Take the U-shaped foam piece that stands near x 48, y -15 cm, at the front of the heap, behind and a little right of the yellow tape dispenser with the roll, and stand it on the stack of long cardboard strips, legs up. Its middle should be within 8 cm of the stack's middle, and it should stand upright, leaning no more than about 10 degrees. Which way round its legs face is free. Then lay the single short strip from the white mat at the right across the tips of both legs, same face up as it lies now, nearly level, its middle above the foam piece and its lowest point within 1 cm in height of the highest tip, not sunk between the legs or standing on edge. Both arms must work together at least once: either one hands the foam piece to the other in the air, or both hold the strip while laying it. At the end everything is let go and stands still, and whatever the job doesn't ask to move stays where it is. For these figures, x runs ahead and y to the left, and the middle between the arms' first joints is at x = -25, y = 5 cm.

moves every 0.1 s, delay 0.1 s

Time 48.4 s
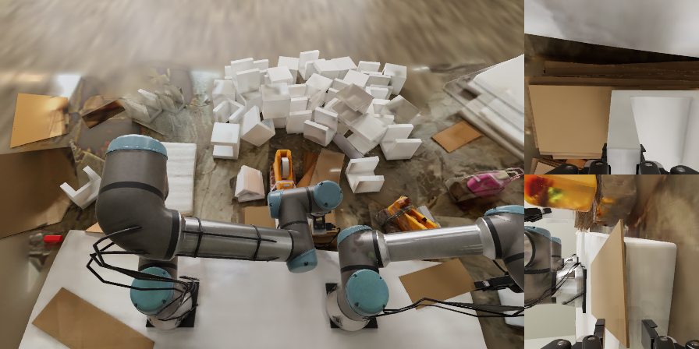C555 R699766318403524492524597502036 L548734371499595531400500494020

R498500499500500500464 L500507500500500501533
R499500499500500500464 L500505500500500501533
R499500499500500500464 L500503500500500501533
L500502500500500500533
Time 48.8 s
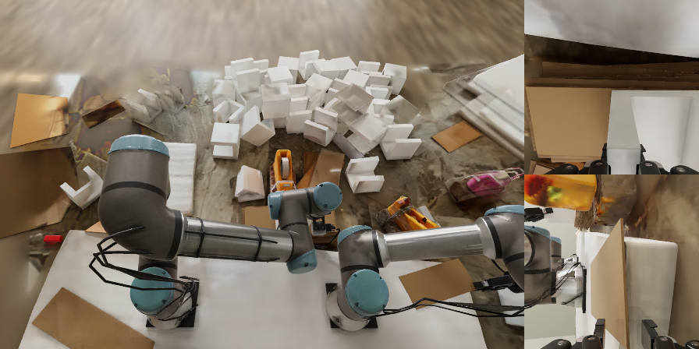C555 R699766317403524492524597502029 L548735371498595531400500494028

R500500499500500500471 L500501500500500500525
R500500500500500500485 L500501500500500500509
R500500500500500500494
R500500500500500500494
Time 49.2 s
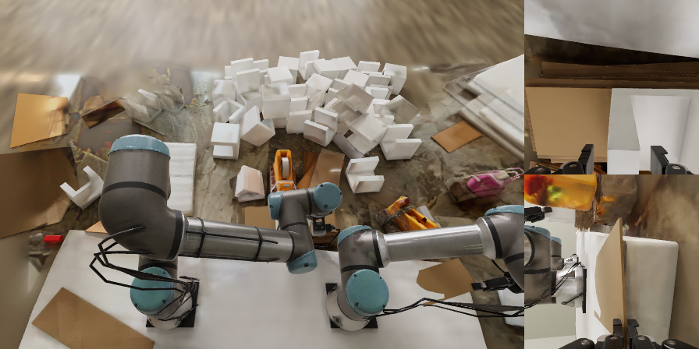C555 R699766317403524492524597502006 L548736371498595531400500494053

R500500500500500500494
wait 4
R500495500500500502494 L500494498500500500536
R500491500499500504494 L500488496500500500536
R500486500499500506494 L500483495500500500536
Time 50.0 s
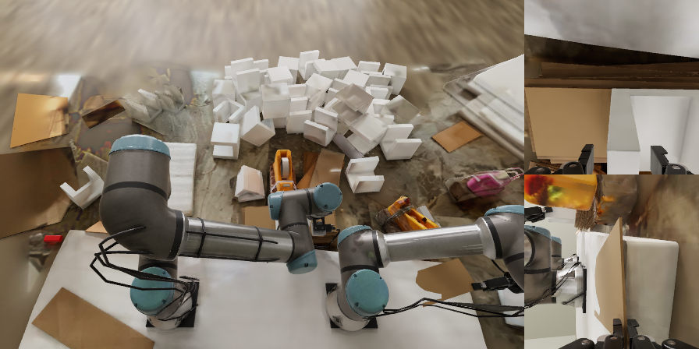C555 R699765317403524492523597502006 L548736370498595531400500494053

R500484500499500508494 L501478494500500500536
R500484500499500508495 L501477493500500500522
R500483500499500509495 L501476493500500500507
R500483500500500509496 L501475493
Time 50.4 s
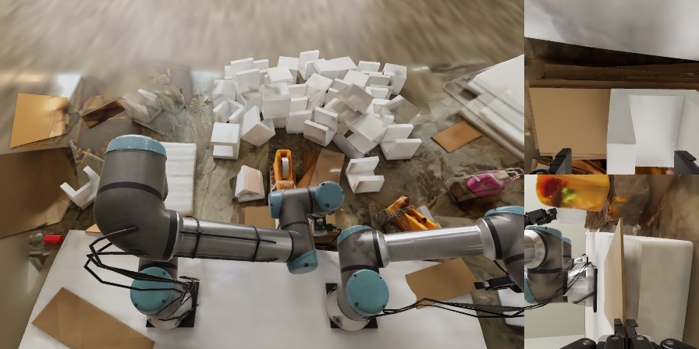C555 R699761317402518492518598502004 L548731369498595531400499494088

R500482501500500509497 L501474493
R500482501500500509497 L501474493
R500482501499500509498 L501475493
R500487501499500506498 L501481494
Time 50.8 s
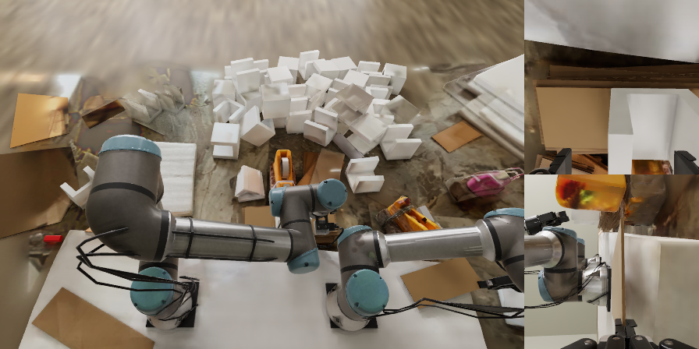C555 R699757317401511492510599501003 L548726367498595531400499494088

R500492501499500504498 L501486496
R499496501 L501491498
L501494499
L501496500
